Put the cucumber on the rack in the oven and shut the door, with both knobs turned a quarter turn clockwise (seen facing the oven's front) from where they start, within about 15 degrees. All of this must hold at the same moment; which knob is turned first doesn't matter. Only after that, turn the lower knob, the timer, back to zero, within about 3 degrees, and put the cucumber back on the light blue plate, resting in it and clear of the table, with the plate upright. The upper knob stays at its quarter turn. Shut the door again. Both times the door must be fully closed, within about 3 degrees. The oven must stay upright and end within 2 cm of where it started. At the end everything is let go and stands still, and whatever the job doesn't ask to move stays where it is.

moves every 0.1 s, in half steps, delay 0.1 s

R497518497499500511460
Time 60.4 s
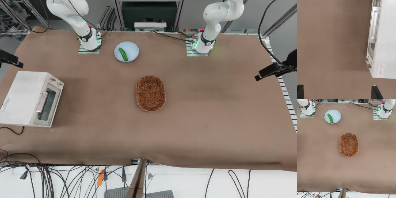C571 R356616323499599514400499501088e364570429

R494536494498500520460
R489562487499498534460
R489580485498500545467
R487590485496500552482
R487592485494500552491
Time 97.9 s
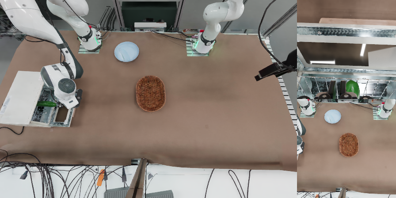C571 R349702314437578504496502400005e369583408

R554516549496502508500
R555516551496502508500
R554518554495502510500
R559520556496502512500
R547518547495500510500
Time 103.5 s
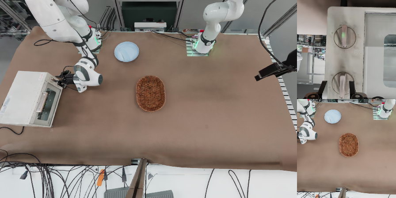C571 R331698353402516509492503400032e380585407

R470510491495492504500
R468512492495492504500
R474512492495490504468
R478514491494490502468
R482516491494490502468
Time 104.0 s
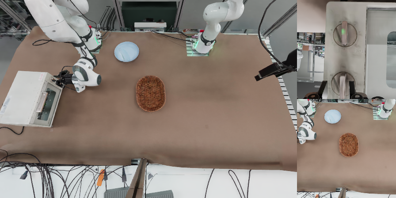C571 R328697353401514509491502400024e380586407

R485516494496492499484
R486516503496496501492
R486516503496496501492
R486516503496496501492
R486516503
R486516503
R486516503
R486516503
R488510502482498502492
R490506501465500503492
R490506501430504504492
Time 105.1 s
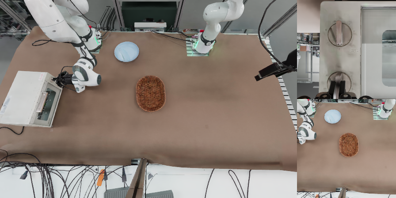C571 R328697351401514507493498400008e380586407

R490506501401508506492
R490506501374512506492
R490506501361514506492
R489506499352516505492
R489504499348516504491
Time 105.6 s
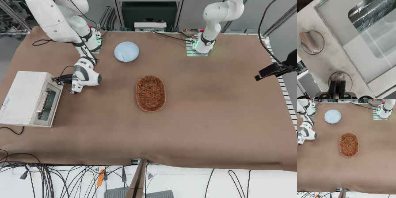C571 R328697352401513506487435425009e381586407

R489504497364516503491
R491502497380514500491
R491502497411510498491
R491502497434508497491
R491500497461504496491
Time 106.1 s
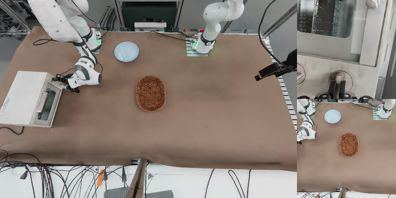C571 R328697352401511505488401492009e382586407

R491500497477502495491
R491500497487500494491
R491500497492500494491
R491500497492500494491
R491500497494500494491
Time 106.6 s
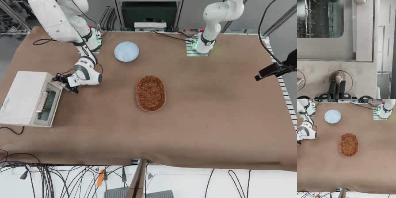C571 R328698352401511505489401503009e383585408

R491500497494500494491
R491500497496500495491
R491500497496500495491
R491500497496500495491
R491500497496500495523
R491500497496500495523
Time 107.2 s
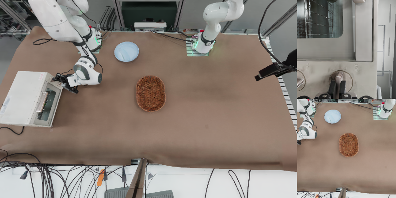C571 R328698352401512505488401504009e383585408

R491500497496500495523
R492500496496500495514
hold
hold
R503502503
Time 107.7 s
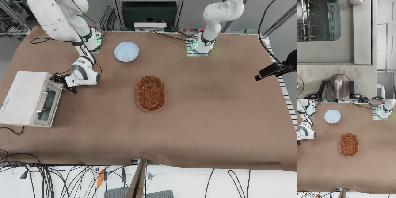C571 R326697351401514505486401506032e382585408

R503502503
hold
hold
hold
hold
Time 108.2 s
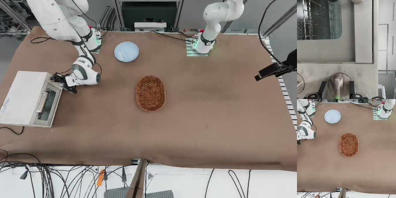C571 R326698352401514505486401506032e382584409

R516498499
R528498497
R546498497
R556498498
R545496502530498501500
R528494501559496501500
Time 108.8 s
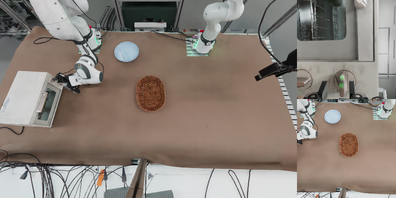C571 R332698351401515502485401505032e384584409

R511494501601492500500
R501494502628490499500
R498496501645488498500
R500496500653486497500
R497508499619490496500
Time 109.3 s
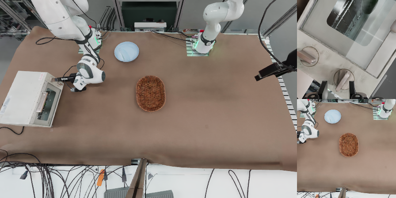C571 R335698352401515501487420442032e384584409

R497520497583492496500
R494536496561494492500
R494550496553494489500
R492564494552492485500
R490570495551492483500
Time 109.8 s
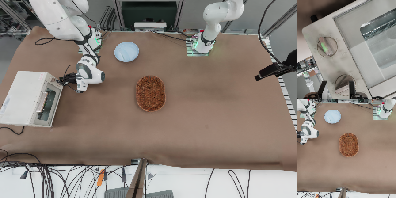C571 R335701352402520502490458410032e382585409

R490574495551490483500
R490574495554490484500
R485568494550488485500
R481564494546488487500
R472554491535490491500
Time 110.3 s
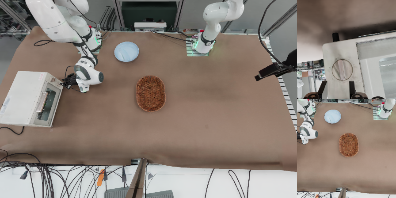C571 R334711353405530504492486401032e380586406

R465542491525494494500
R466532492518496498500
R468526492515496499500
R470522491511496501500
R472520492509496501500
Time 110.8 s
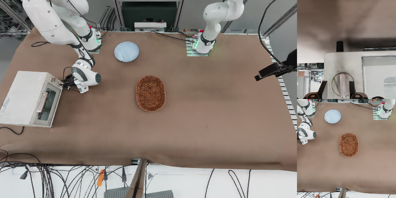C571 R329715353406533505494496400032e377587404

R474518492509498501500
R478518492509498501468
R484518491508498499468
R486518490506496500468
R487518494509498501484
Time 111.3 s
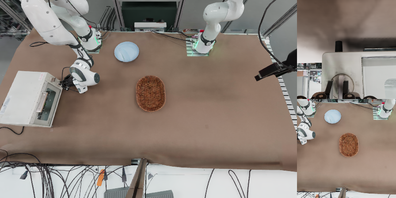C571 R327716352406533504495497400012e376587404

R488518502509500501492
R488518502509500501492
R488518502509500501492
R488518502509500501492
R488518502509500501492
R488518502509500501492
R488518502509500501492
R492512503492506503492
R496506501475512502492
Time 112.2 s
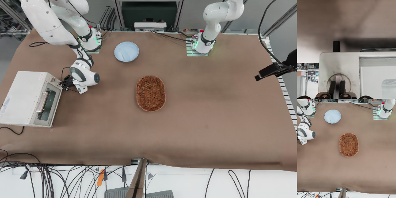C571 R327716351406533503496498400008e376587404

R496506501438526504492
R496506501406536504492
R496506501379546504492
R496506501365550505491
R496504501356554506490
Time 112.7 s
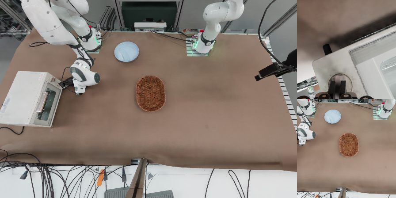C571 R327716352405533502482453414010e377587404

R496504499354554504490
R496504499370550501490
R496502499387544502490
R497502499416534501490
R497502499439526499490
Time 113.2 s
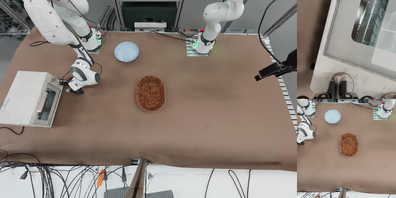C571 R327716352405532502469407481012e379587404

R497500499461518498490
R497500499478514497490
R497500499487510498490
R497500499491508497490
R497500499492508496490
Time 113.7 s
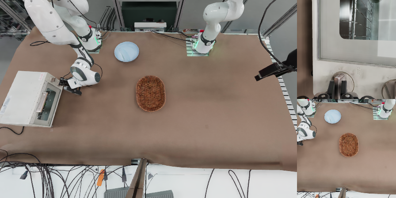C571 R327716352405532502468405500012e379587405

R497500499493508498490
R497500499493508498490
R497500499495506497490
R497500499497506497490
hold
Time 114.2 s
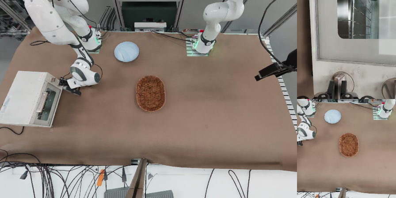C571 R327716352405532503468405504012e379587405

hold
hold
hold
hold
R497500499525492498490
R497500499552482497490
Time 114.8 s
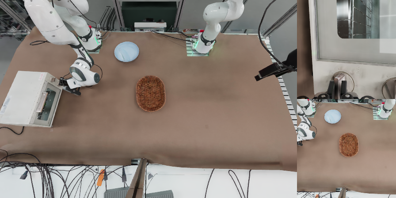C571 R327716352406533504468406504012e379587405

R497500499591468495490
R497500499618460494490
R496500499635454495490
R496502499644450494490
R494502500642452495490
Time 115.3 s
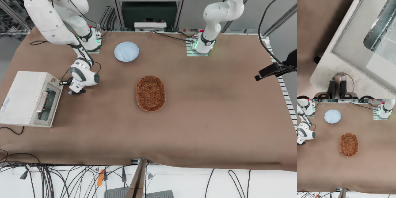C571 R328716352406533504470423444011e379587405

R494502500640452496490
R492502501620458498490
R492502501603462499490
R490504501580470501491
R490504501564476502492
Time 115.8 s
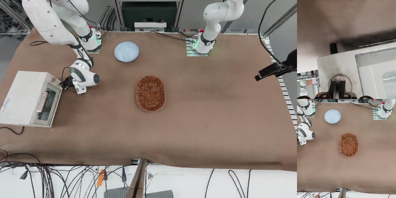C571 R328716352406535505489486402009e378587404

R490504501541484503492
R490504501527490504492
R491504503516492505492
R491504503515492506492
R491504503515494506492
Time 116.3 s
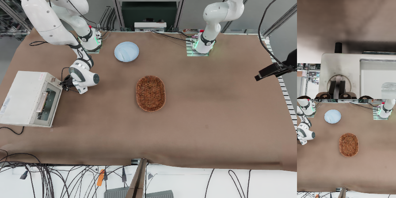C571 R328716351407535505495502400008e377587404

R491504503515494506492
R491504503513494506492
R491504503510496505492
R491504503508496506523
R491504503508496504523
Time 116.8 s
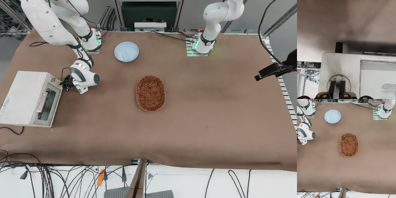C571 R328716351406535505497505400009e377588404

R491504503508496504523
R495502497504498505514
R504496492
R508490491
R509490489
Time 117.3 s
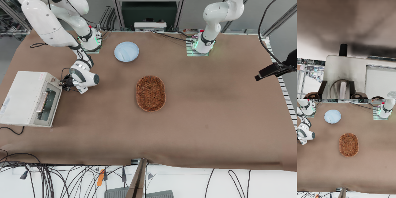C571 R326717353406533506497510401032e376589403

R507492489
R508494491
R504496494
R504498499
R519496500
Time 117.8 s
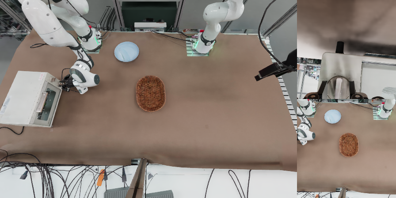C571 R326716351406532505498509400032e376589403

R536492501
R547486495489502499506
R554482491483506499506
R543476484469514502506
R529472480459520503500
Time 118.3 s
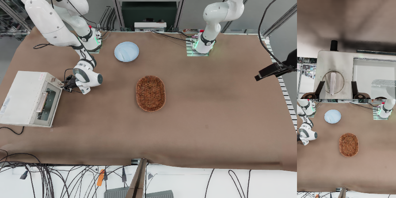C571 R333714348405531501500504400038e379589403

R517470475453522503500
R510472473448524503500
R506474475448524503500
R506474473446524503500
R506476473447524505500
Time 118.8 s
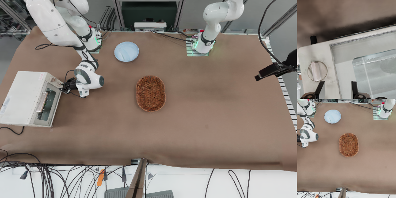C571 R336708341404528500493473404038e381589403

R508478472447524505500
R508480472447524505500
R509482470447524505500
R506484468447522505500
R506486468446522503500
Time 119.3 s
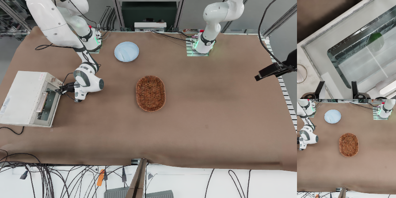C571 R337701333403524500486442420038e382590403

R501488464446522503500
R497488461446522503500
R492488456447520505500
R490490451445520506500
R487492448445518506500
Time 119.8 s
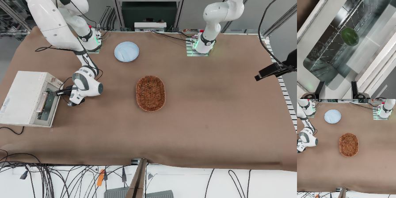C571 R337696325402521500483418445038e384592401

R488492445446518508500
R485492444446516508500
R486490439446516508500
R482492441448514507500
R479492444450512508500
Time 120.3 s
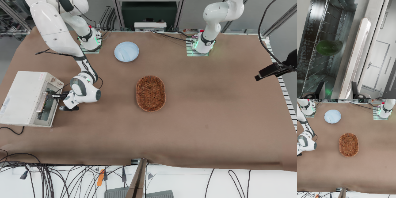C571 R334692315402517502483404478038e385597398

R482496460465510508500
R474502473477508506500
R471504482484506503500
R468506485486504503500
R471506489488502502500
